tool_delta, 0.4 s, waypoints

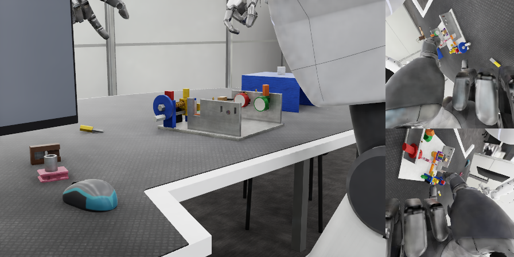R 148 -15 1417, 9 76 -65, 73 -49 -47, 29, tips -52 -78 196, -49 -114 196, -28 -79 94, -8 -80 88, 11 -86 81. L -169 -15 1009, 66 75 8, -64 50 59, 67, tips -58 61 193, -58 142 194, -26 85 90, -5 87 85, 13 92 75. Camera 251, 0 20 98, 100 0 0

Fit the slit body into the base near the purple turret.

R500500500500500500502t500500500i500500500m500500500 L486533536495476490503t500501500i500500500
